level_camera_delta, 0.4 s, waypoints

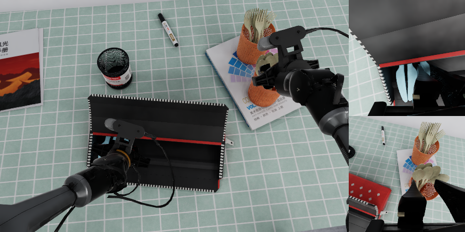R 230 618 375, -10 83 55, 96 -6 27, 45. L -140 766 226, -3 87 50, 95 18 -25, 22. Camera 785, -1 92 38, 100 1 0

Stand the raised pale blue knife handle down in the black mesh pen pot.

R498459469507495499510 L500489498493500502490
